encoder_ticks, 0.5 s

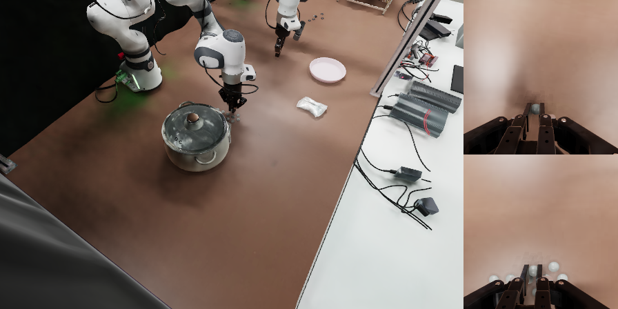R joints -19 18 22 -144 -20 160 -68, 457 -471 26, 0 -1 -100, 100 -4 0, 15. L joints -40 46 -12 -90 9 135 -63, 460 -3 28, -2 -2 -100, 16 -99 2, 15. Camera 857 -1143 855, -28 47 -84, 85 52 0
1830,2255,2300,412,1825,3865,1269,15,1594,2574,1915,1029,2148,3580,1329,15

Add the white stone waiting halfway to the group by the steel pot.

1836,2267,2296,424,1820,3865,1272,0,1584,2581,1925,1043,2170,3573,1319,0
